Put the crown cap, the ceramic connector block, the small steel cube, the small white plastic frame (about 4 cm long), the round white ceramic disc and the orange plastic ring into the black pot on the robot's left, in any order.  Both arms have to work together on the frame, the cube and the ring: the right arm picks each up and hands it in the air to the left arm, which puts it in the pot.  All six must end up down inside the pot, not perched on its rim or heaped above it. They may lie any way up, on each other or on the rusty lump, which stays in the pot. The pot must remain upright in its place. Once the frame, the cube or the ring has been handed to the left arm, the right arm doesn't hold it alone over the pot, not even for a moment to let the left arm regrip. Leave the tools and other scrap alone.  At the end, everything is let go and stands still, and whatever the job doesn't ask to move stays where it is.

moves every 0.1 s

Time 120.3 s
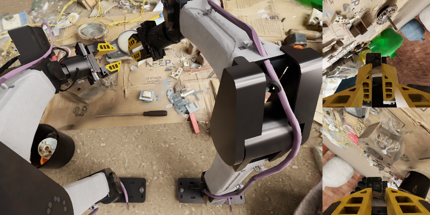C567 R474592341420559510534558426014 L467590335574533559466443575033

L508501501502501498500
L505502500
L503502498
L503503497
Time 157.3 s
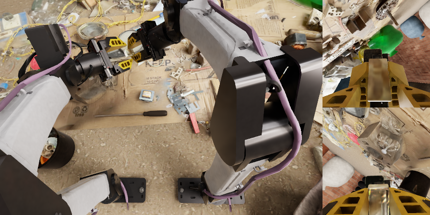C567 R474592340420559510534558426020 L475589337574531559466442574038

hold
L500500499499501500495
L500500499500501500495
L500500499499501499490
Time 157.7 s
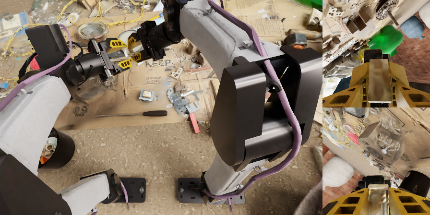C567 R474592340420559510534558426020 L475589336574531559466442574032

L500499499500501499490
L500499499500501500490
L500499499500501500490
L501498499500501500490
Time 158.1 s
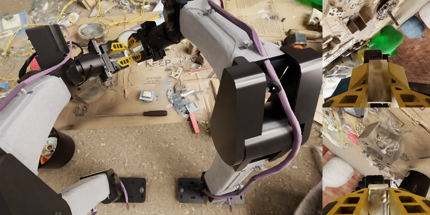C567 R474592340420559509534557425020 L475589336574531559466442574021

L500498499500501500490
L501498499500501500495
L501498499500501500495
L501498499500501500495
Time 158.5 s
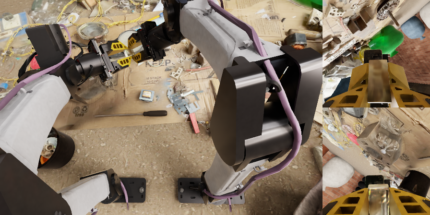C567 R474592340420559509534557425020 L475589336574532559466443574020

L500498499501500499505
hold
hold
L502499499
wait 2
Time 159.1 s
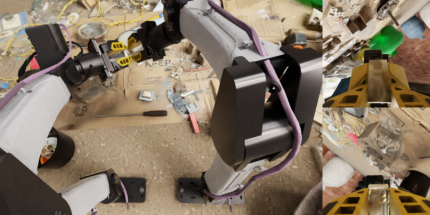C567 R474592340420559509534558425020 L475589337574532559466442574020

hold
hold
hold
hold
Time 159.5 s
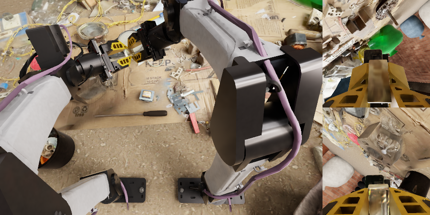C567 R474592340420559510534558426020 L475589337574531559465442573020

hold
R500499500500500500514 L500499498
R500499500500500500514
R504496500500500500509 L492497493500499503500
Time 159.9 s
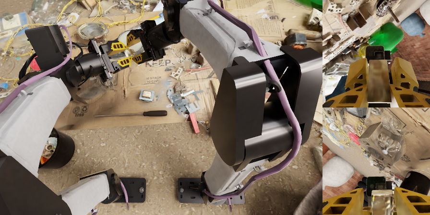C567 R474592341420559510534559427033 L475588336576529558466442574020

R509494500 L482496490502497506500
R515490498 L474496486506493512500
R520486497500499499500 L470496484509491518500
R526486495501497495500 L471499482510490522500
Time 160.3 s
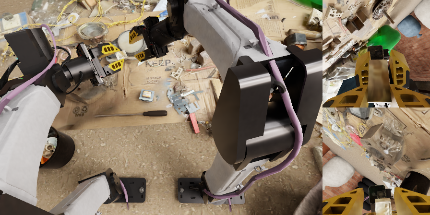C567 R476590342420559511534559427033 L470585331572530563467436569020

R528488490501495492500 L470506482509488525500
R526492487501493489500 L467512483507487526500
R526500485500493487500 L466514483506487528500
R526506485499493486500 L464514483505487529500
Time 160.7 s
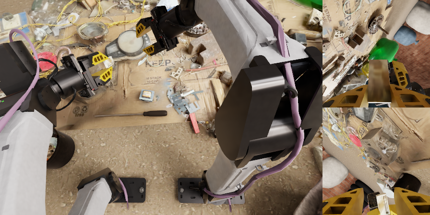C567 R483584342424564512541562433033 L463584324558536573475423558020

R527508485499493485500 L464515483504488530500
R527508485500493485500 L463515482502488530500
R527507486500493485500 L463516481500488530500
R527507486501493485500 L463516479498488531500
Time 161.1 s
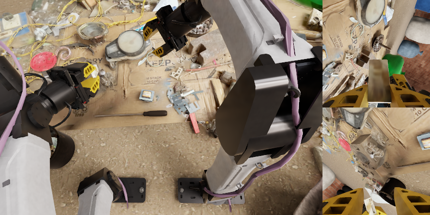C567 R490585340432573510554558439033 L454585316538544581491414551020

R527506486501493485500 L463516478497489531500
R528507486501493484500 L462516477495489531500
R528506486501494484500 L461517477493489531500
R528505487501494485500 L460517475490490531500
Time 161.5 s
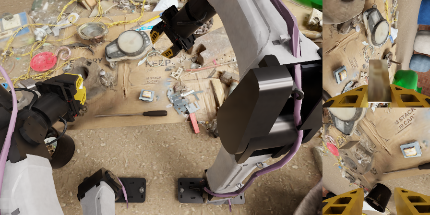C567 R495586338441580510563554444033 L446587310520550584506414550020

R528505487501494485500 L460517474488490530500
R528503487502493485500 L459516472485491529500
R528501487503493485500 L459512471483492529500
R528500486503493485500 L458509470480494528500
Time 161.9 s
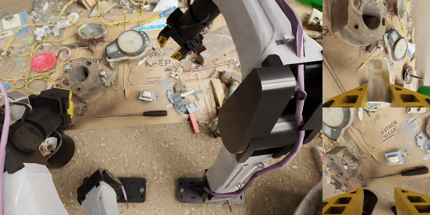C567 R501588338451587509573547450033 L437591302501561579520422560020

R529498486503493485500 L458505470479495528500
R529496485504493485500 L458503469476497526500
R529494485504493485500 L458506467474498523500
R529493484504493485500 L458507466471500519500
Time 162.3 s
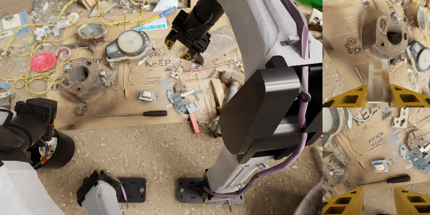C567 R508590338463592512582538458033 L426592293483574565533442574020

R529494483504493485500 L460508465470502517500
R529496482503493485500 L463509465469504514500
R529498481503494485500 L465510465468506511500
R529499482503494485500 L469512465468508507500
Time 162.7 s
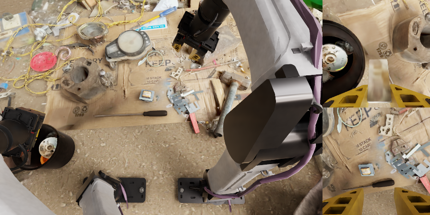C567 R514589335473595514589530465033 L417596285479587545539465585020

R529499483503494485500 L471513467469510504500
R529498486504493485500 L475516469470512500500
R529498487504493485500 L479518471471513498500
R529498487504493485500 L483518475473515496500
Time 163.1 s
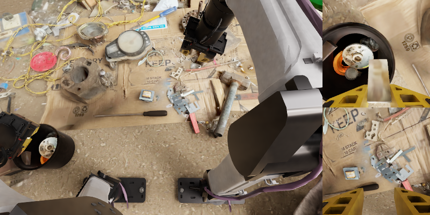C567 R520590334483597517593521471033 L411601279486595528546482587020

R529498487504494485500 L486518478474516495500
R529497487504494485500 L489518481475518494500
R530497488505494485500 L491518483476519493500
R528497488504495487500 L492520486482515496500
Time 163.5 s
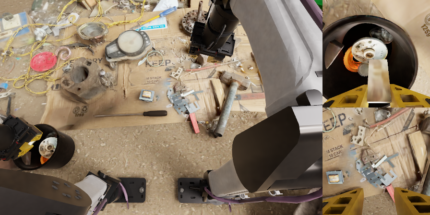C567 R527591332495598521597510478033 L409608276499600509559493580020

R525497489503496490500 L493520489487510499500
R521497490501498492500 L493519491491506501500
R517498490500498494500 L493520492492505501500
R515498489500499495500 L492518493493504502500
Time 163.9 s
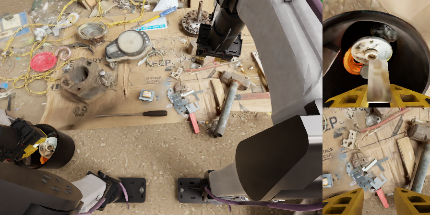C567 R532591332500597524598505481033 L409613275502600505563495578020

R513499489500499496500 L492516494493504502500
R512497488500499496500 L492515494493503502500
R511496489500499496500 L492514494493503502500
R511497489500500497500 L493515493493503501500
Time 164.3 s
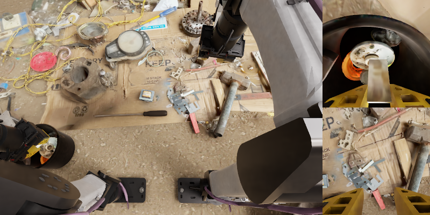C567 R533591332501597525598504482033 L408616276501600505563495577020

R511498488499500497500 L493514493493503501500
R510498488499500497500 L494511493493503501500
R508497489499500497500 L494508493493502501500
R507497489 L495507492493502501500
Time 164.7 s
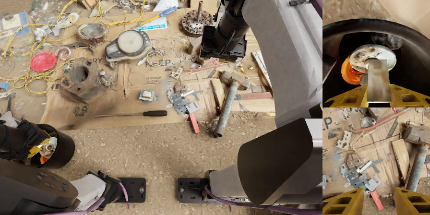C567 R534591332501597525598503483033 L408618276501600506563495577020

R507497488 L495506492493502501500
R506497488 L496506492493502501500
R505497490 L496506492493502501500
R503498493 L497505493493502500500
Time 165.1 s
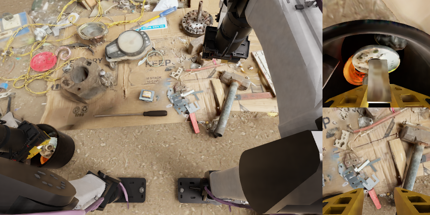C567 R536590330503597526598501483033 L407619275500600503564498577020

R502501494 L498503494495502500500
R501503496 L499501496497501500500
R500502497 L499499498
hold
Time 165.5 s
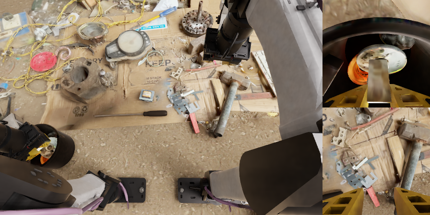C567 R536590329504597524598500482033 L407620274500600499565501576020

hold
L499498501
L499498501
L499499501
L499499501
hold
L499499501
hold
L499498501501500501514
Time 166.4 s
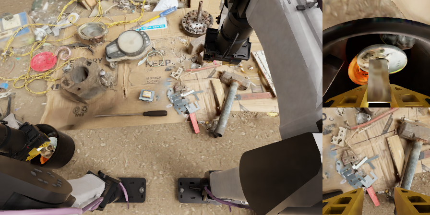C567 R536590329504597524598500482033 L407620274500600499565501576022

L499498501501500501512
L498485502500500501507
L496472503
L509459510500503500500
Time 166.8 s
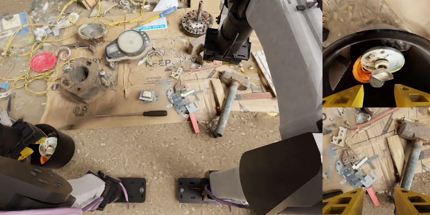C567 R536590329504597524598500482033 L405616275498600500565501576032

L526456515499507498500
L543471517498510496500
L549483515498511497500
L549493514498510497500
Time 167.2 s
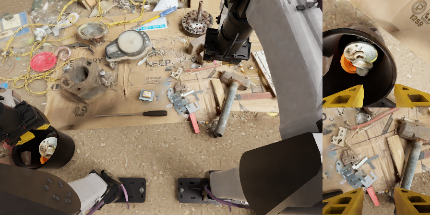C567 R536590329504597524598500482033 L412605283497600501575502567032

L535499508498506497500
L534505508497505497500
L535509510497506498500
L541510516498510498500
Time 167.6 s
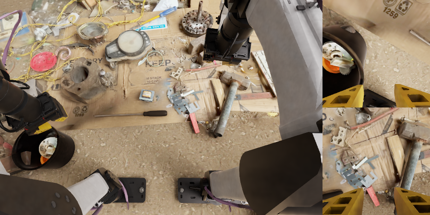C567 R536590329504597524598500482033 L423604289498600500582501557032

L530507510499506499500
L527506511499505500500
L529507514500506500500
L536509519499510500500
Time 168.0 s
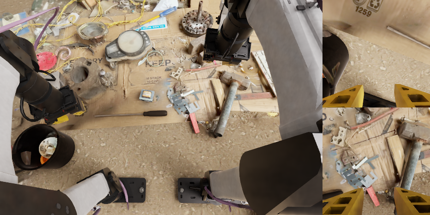C567 R536590329504597524598500482033 L435605296499600500590501544032

L526509513499506500500
L524511513499505499500
L527511516499506500500
L534512521499510500500
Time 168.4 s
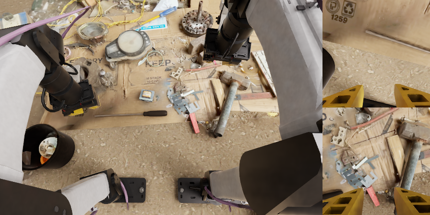C567 R536590329504597524598500482033 L444607301499600500594501533032

L526510516499506500500
L523508518500505500500
L525506522501506500500
L532506527501510500500
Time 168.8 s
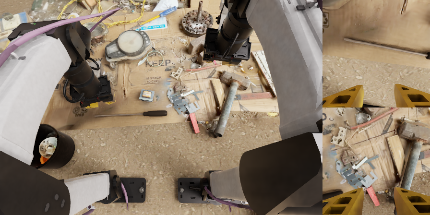C567 R536590329504597524598500482033 L454610307500600498598501522032

L524505521501507500500
L523505520501507500500
L527505521501508500500
L534506526501511500500
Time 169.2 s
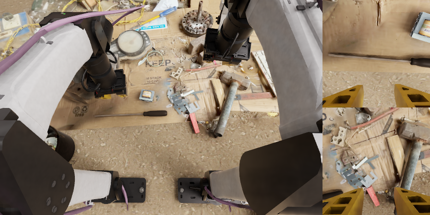C567 R536590329504597524598500482033 L461611313499600499599501512032

L526506518501508500500
L524506519501507500500
L527505520501508500500
L533506526500511500500
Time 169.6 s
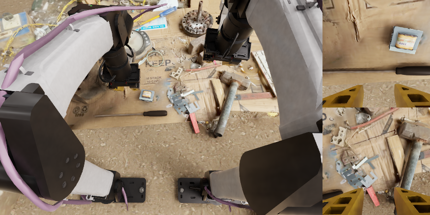C567 R536590329504597524598500482033 L470612320499600500600501500032

L526507517499509500500
L525507517500509500500
L527506518500510500500
L533507524500513500500
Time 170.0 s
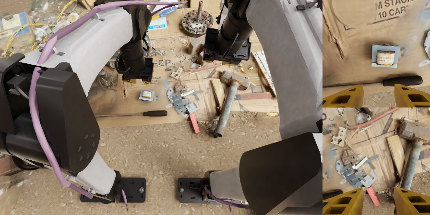C567 R536590329504597524598500482033 L481614329500600501599500488032

L527507516499511501500
L525508514498511501500
L526507515498512501500
L532508521499514501500
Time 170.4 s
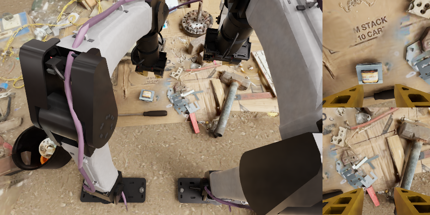C567 R536590329504597524598500482033 L490615336500600502597500476032

L525509513498512501500
L524511511497511501500
L524511513497511501500
L528512518497512501500
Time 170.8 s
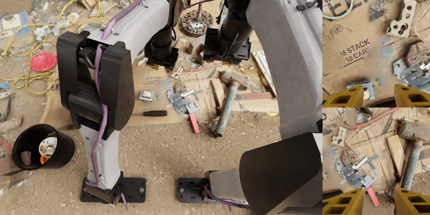C567 R536590329504597524598500482033 L498617342500600502594501467032

L524512511497510501500
L517516505496508502500
L511516502496505502500
L509517505497503502500
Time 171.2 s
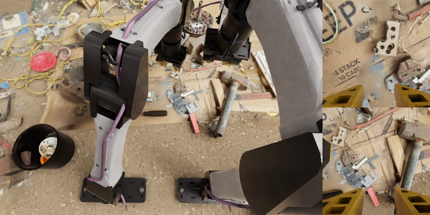C567 R536590329504597524598500482033 L505620348500600502591501458032

L509517504497502501500
L508516502497502501500
L507513501497502501500
L507511502498502501500
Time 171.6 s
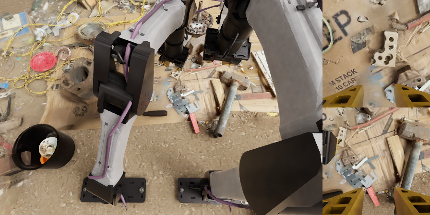C567 R536590329504597524598500482033 L507623350500600502590501457032

L506511501498502501500
L506512500498502501500
L506513500497502501500
L505511500498502501500
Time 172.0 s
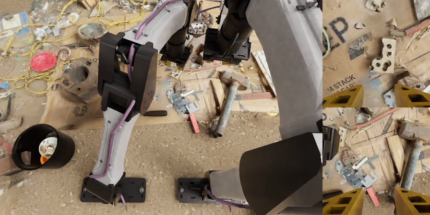C567 R536590329504597524598500482033 L509625352500600502590501456032

L503509498498501501500
L501507496498501501500
L501507496
L501507496
L501507496
L501507496
L500506496
